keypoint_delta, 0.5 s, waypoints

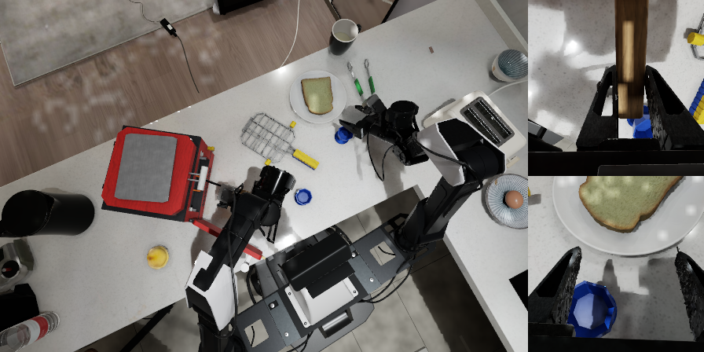R 281 785 339, -58 55 60, 74 6 67, 70. L -29 722 66, -18 95 25, 32 -19 93, 20. Camera 865, 0 98 18, 100 0 0

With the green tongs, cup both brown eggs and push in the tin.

R545543580570497592602488515 L486502504492503481505496518
